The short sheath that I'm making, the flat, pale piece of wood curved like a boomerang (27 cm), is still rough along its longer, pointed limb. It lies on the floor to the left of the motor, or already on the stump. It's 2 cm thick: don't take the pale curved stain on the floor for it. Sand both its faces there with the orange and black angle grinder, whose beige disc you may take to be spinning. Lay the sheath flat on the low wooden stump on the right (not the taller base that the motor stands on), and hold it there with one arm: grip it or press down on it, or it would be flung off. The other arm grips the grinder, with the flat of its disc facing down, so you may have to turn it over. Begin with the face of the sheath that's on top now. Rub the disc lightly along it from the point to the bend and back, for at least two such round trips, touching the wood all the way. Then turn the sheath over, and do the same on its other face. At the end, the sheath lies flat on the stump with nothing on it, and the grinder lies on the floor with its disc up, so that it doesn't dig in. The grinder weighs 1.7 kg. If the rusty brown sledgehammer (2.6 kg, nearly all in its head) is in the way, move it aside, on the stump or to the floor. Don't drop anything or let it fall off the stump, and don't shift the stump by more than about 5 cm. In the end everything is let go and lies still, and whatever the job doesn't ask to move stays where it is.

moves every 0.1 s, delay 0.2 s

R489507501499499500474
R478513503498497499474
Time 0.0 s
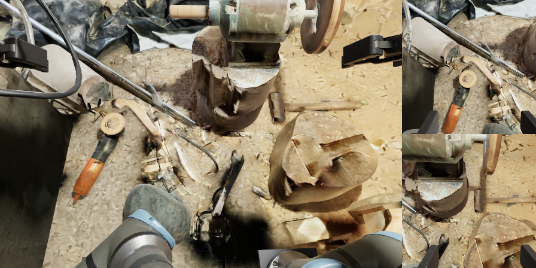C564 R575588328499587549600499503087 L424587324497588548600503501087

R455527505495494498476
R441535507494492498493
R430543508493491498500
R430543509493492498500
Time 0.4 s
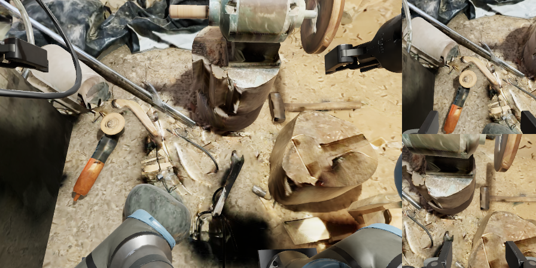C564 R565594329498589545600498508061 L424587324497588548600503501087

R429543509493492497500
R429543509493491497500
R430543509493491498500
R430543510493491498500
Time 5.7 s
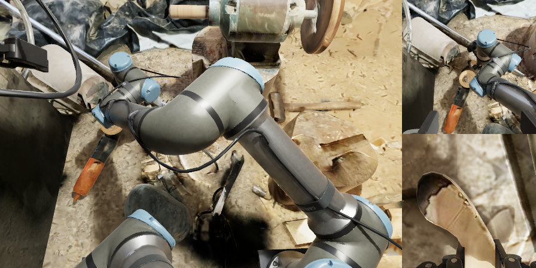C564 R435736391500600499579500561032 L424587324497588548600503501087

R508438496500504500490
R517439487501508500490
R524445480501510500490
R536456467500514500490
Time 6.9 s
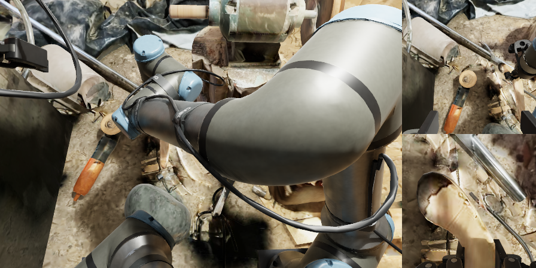C564 R472692359501600499598500519032 L424587324497588548600503501087

R554475452500520500490
R556476456500521501490
R558478458500522501490
R561481464501523500490
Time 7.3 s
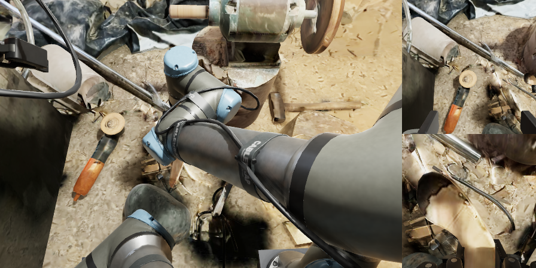C564 R492683341501600500600499493032 L424587324497588548600503501087

R563482466500523500490
R566484472500524500490
R567486474500524500490
R569489479500525500490
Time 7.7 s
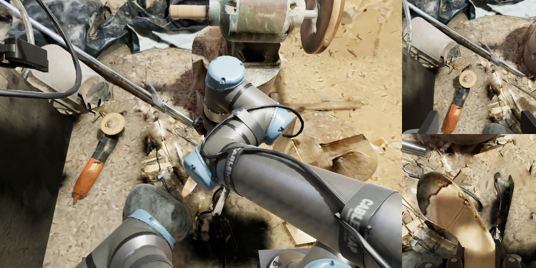C564 R512677330500600500595500468032 L424587324497588548600503501087

R571490482500526500490
R574493488500527500490
R575494490500528500490
R578496493500528500490
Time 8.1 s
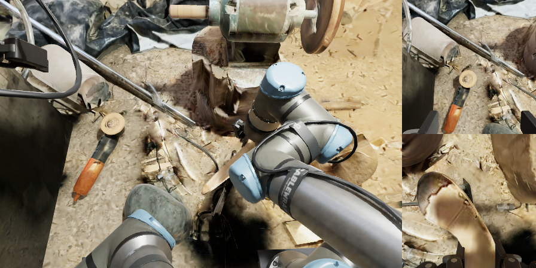C564 R541672321500600500577500436032 L424587324497588548600503501087

R579496495500529500490
R579497496500529500490
R578497496501529500490
R578497495500528500490
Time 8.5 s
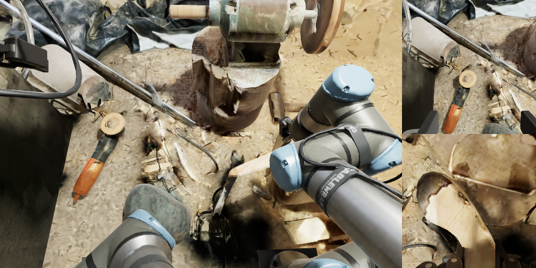C564 R570670319500600499549500413032 L424587324497588548600503501087

R578497496500528500490
R573503497500526500490
R568510497500524500490
R558521499500519500490
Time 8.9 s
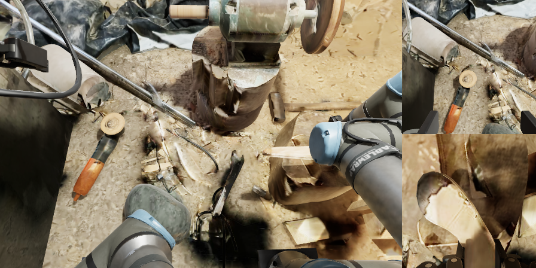C564 R599669318500600500515500401032 L424587324497588548600503501087

R552529500500516500490
R538535500500511500490
R531536500500508500490
R516530500500504500490
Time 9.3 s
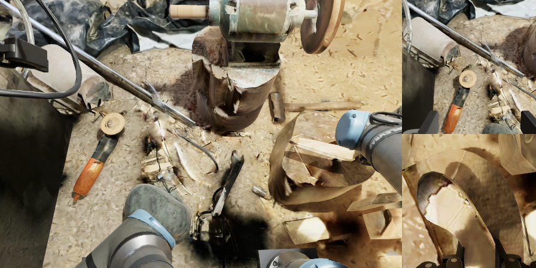C564 R620678318500600500491500400032 L424587324497588548600503501087

R508525499
R501516499
R501511500
R501504500
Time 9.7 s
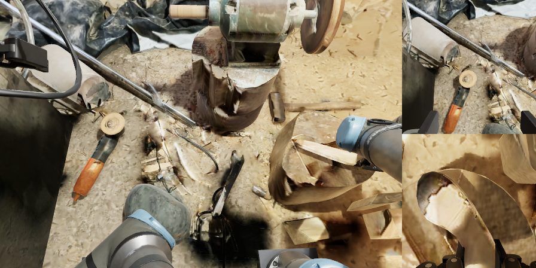C564 R626688318500600500486500401032 L424587324497588548600503501087

hold
hold
hold
hold
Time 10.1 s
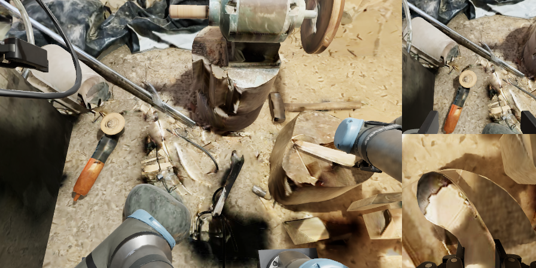C564 R626690318500600500486500401032 L424587324497588548600503501087

R505500500500499500490
R509500500500497500490
R519500499500494500490
R525500499500491500490
R528500499500490500490
R525501499500491500490
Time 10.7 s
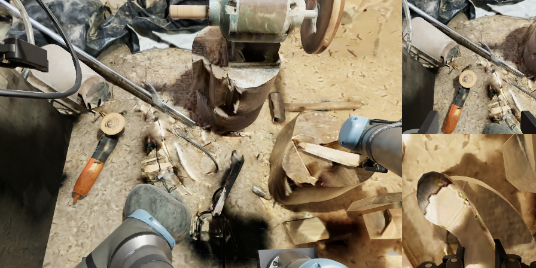C564 R631690318500600500491500400032 L424587324497588548600503501087

R518502499500494500490
R512502499500496500490
R505501500
R503500500
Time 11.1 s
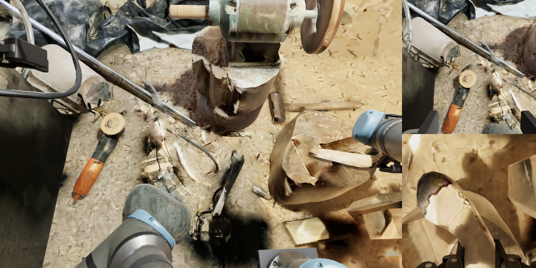C564 R639690318500600500500500400032 L424587324497588548600503501087

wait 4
R500502500
R500502500
hold
R499502500
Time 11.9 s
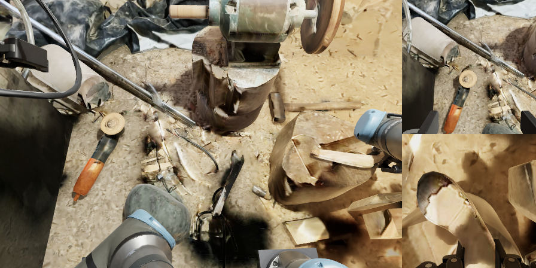C564 R640690318500600500502500400032 L424587324497588548600503501087

R499502500
R499503500
R500502500
R500503500
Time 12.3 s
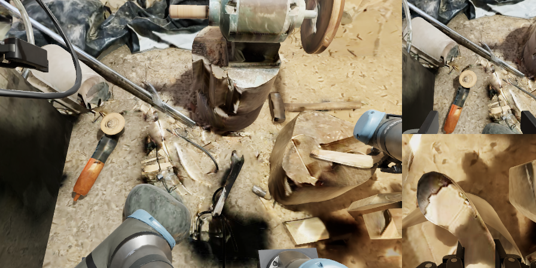C564 R640691318500600500502500400032 L424587324497588548600503501087

R500502500
R500503500
R499502500
R499503500
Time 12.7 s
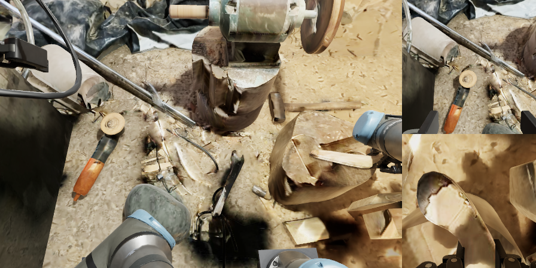C564 R641692318500600500502500400032 L424587324497588548600503501087

R500500500
hold
R500499499
hold
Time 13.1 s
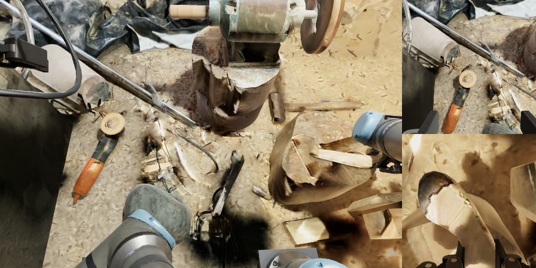C564 R641692318500600500502500400032 L424587324497588548600503501087

hold
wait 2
R500499501500500500529
R500499501500500500529
R500498501500500500529
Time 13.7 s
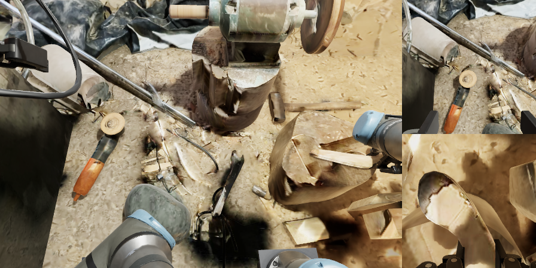C564 R641692318500600500502500400032 L424587324497588548600503501087

R500497500500500500521
R498484500501500500512
R497473500
R484463502501498499500
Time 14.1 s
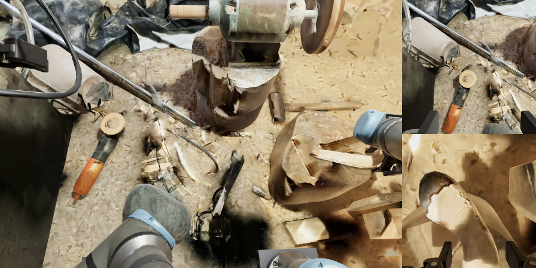C564 R641691318500600500502500400061 L424587324497588548600503501087

R473462503500497499500
R447473504501493499500
R430486504501490499500
R415496505501487498500
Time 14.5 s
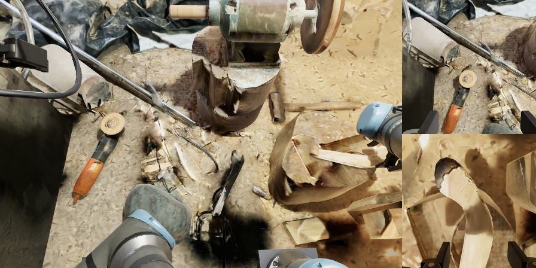C564 R636680318501600500504500400065 L424587324497588548600503501087

R415496506501487498500
R414496506501488498506
R415496506501488498506
R414496505501488498507
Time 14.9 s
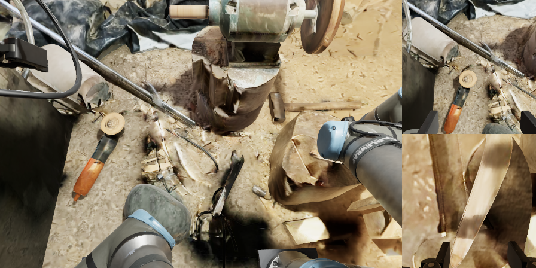C564 R604676320502600502520502402065 L424587324497588548600503501087

R414497505502487498500
R414497505502487498500
R415498506501487498500
R415499506501488498500
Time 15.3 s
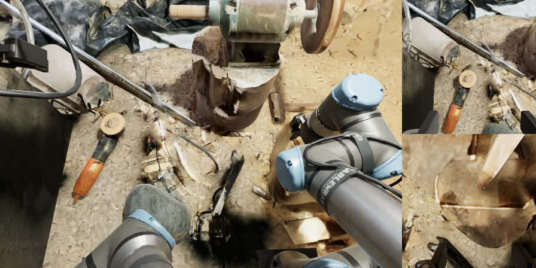C564 R572674322504600505536503407072 L424587324497588548600503501087

R415499508501488498500
R415501509502487498505
R415502510501487498505
R415505511501487498505
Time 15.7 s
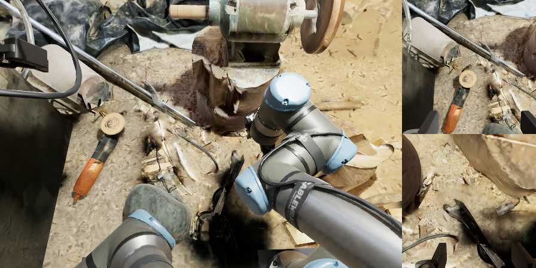C564 R540674323506600507550503414073 L424587324497588548600503501087

R415506512501487498500
R415508513502487498500
R415509514502487498500
R416511515501487498500
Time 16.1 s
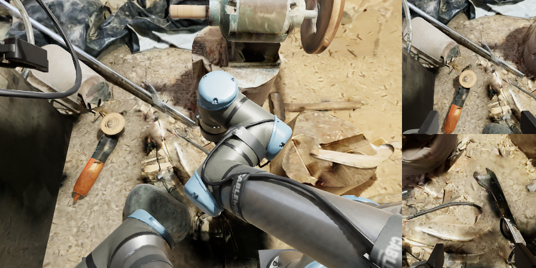C564 R512675327507599509563503422077 L424587324497588548600503501087

R416512516501487498500
R417513516501487498500
R417514516501487498500
R417514517501487498500
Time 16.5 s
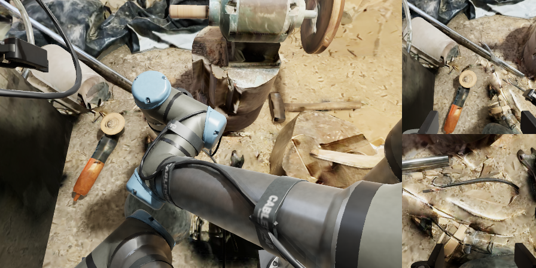C564 R477679332507599513576503435077 L424587324497588548600503501087

R417515517501487498500
R417515516502487498500
R417515516502487497500
R421517516501488497500
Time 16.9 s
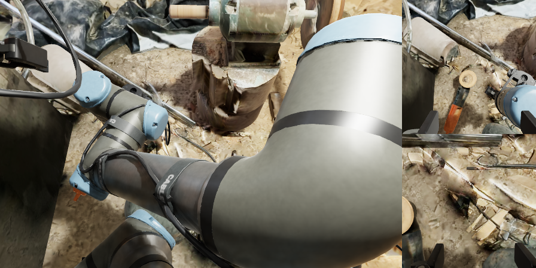C564 R446683338507599516586502449077 L424587324497588548600503501087

R426521516501489498500
R441532514501491499500
R453540513501493499500
R471545511500497499500
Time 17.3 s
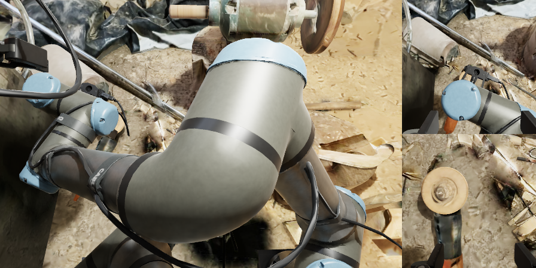C564 R417690344507598518593501462077 L424587324497588548600503501087

R481544509
R491534505
R494524504
R498511501
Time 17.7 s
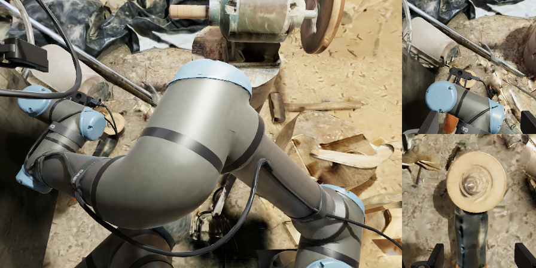C564 R406705348507598519594500466077 L424587324497588548600503501087

R499506500
hold
hold
hold
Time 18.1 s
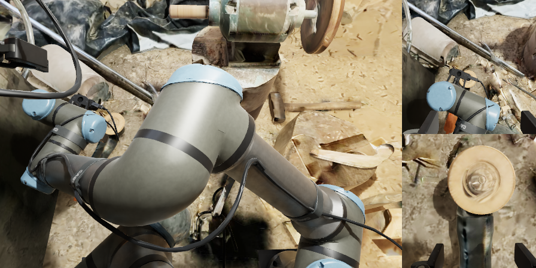C564 R405709348507598519594500466077 L424587324497588548600503501087

R500507501
R501513502
R502525504
R503533506500499500500
R503539507
R502537507
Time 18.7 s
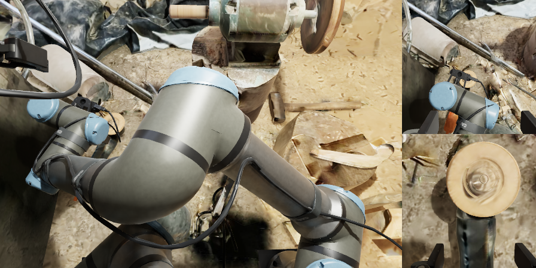C564 R406714349506598519594500466077 L424587324497588548600503501087

R502532506
R502529505
R502523504
R502519503
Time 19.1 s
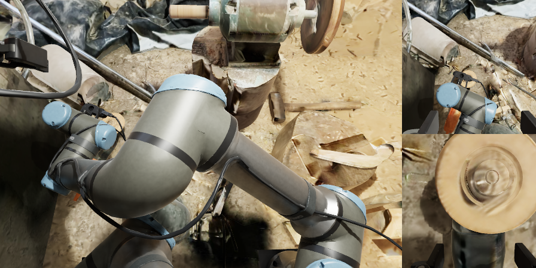C564 R406727352506598519594500467077 L424587324497588548600503501087

R501512502
R501509502
R500504501500499500460
R501503501500499500460
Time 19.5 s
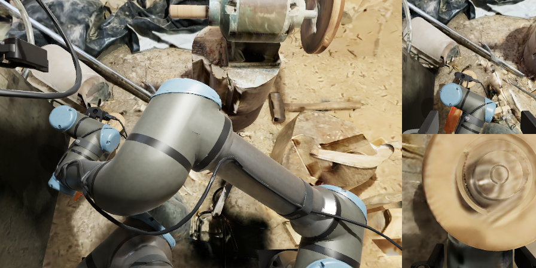C564 R407733353506598519594500467077 L424587324497588548600503501087

R500501500500500500460
R501501500500500500460
R500501500500500500460
R500501500500500500460
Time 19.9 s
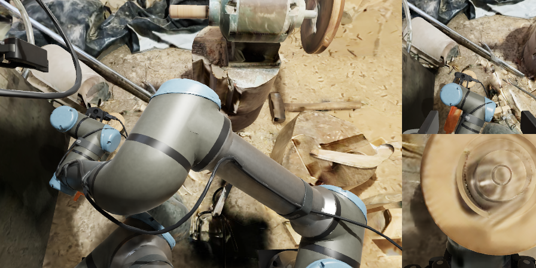C564 R407734353506598519595500468053 L424587324497588548600503501087

R500501500500500500460
hold
R500498500
R500495500
R500487500
R500479500
R500462499499501501490
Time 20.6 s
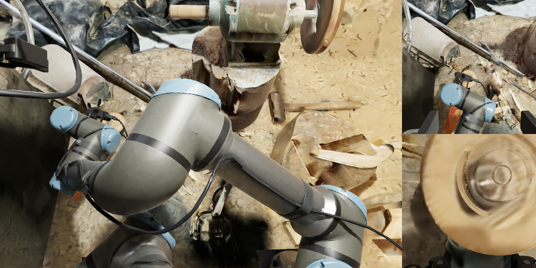C564 R407734353507598519595500468053 L424587324497588548600503501087

R502451497497501502490
R506441494496502503490
R509439493495502503490
R519442490494504504490
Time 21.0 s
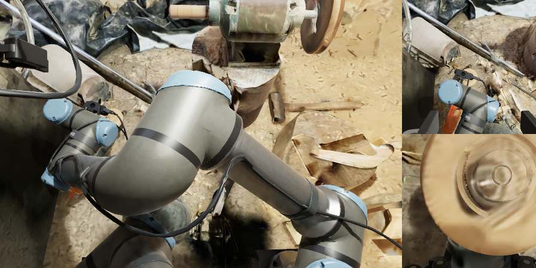C564 R408721351506598516594499467053 L424587324497588548600503501087

R527447489494506505490
R543456486492509506490
R550461485492510507490
R561467483490512508490
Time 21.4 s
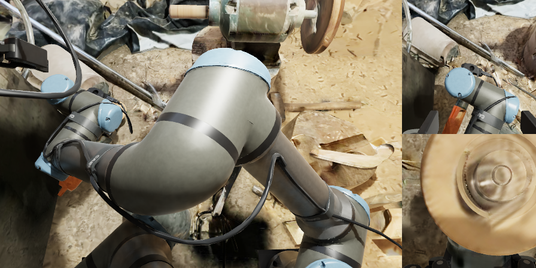C564 R417703347503600508592500462053 L424587324497588548600503501087

R564470482490513508490
R567472482490513508490
R566472482490513509490
R566471482490513509490 L510506512504514505490
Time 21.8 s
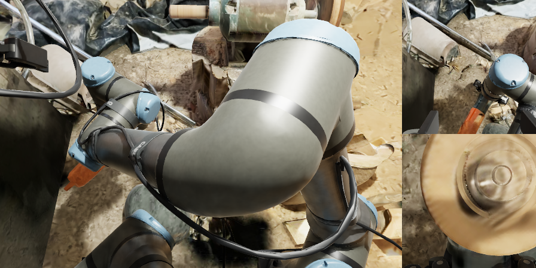C564 R440692341495600495585502448053 L424587324497588548600503501087

R567472482490513510490 L520512524509528511490
R566472483490512511490 L533518534514541516491
R566473484490512512490 L538519534515543518500
R565473486489512514490 L547521534518547521500
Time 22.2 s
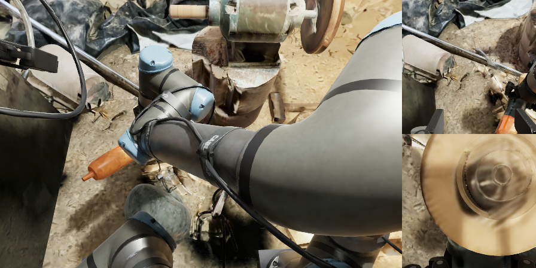C564 R465683334482597483575502434053 L429589330501584555597513479078

R566474486489512515490 L552523533519548523500
R565474488489511517490 L561526530523550525500
R565474488489510517490 L566528527524550525500
R564474489489510519490 L574530519528550527500
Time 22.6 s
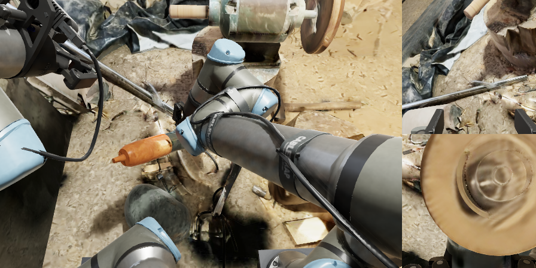C564 R490674329463589473564503423053 L446597342516572568562546436078

R564474490489510520490 L577531514530549527500
R564475491490510521490 L582531505533548528500
R564475492490510522490 L583531500534547527500
R564475491490510522490 L584531490537545526500
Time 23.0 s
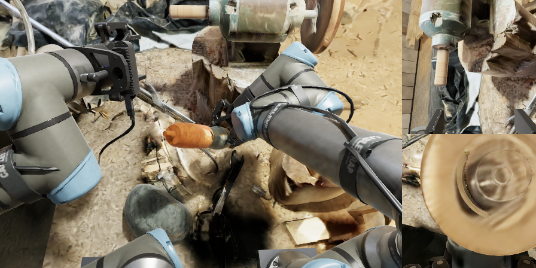C564 R515665326440573467552504415053 L472608350539556573496581441078

R564474493489511523490 L583531485539543524500
R563476493490510522490 L580529477540540522500
R562477494490510521490 L577528473541537520500
R552480495492508517490 L570526467540534517500
